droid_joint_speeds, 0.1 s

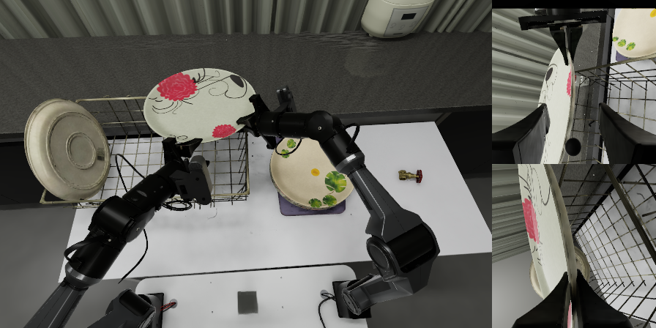R joints 23 97 -96 43 47 49, 410 -8 331, 48 73 -49, -41 -31 -86, 3. L joints -36 65 -70 6 33 61, 299 93 368, 78 -49 -40, -51 -12 -85, 53. Camera 4 5 865, 47 -3 -88, -6 -100 0

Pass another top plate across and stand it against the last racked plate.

[0.01, 0.00, -0.01, -0.02, 0.00, 0.03, 1.00, 0.00, 0.00, 0.00, 0.00, 0.00, 0.01, 0.47]
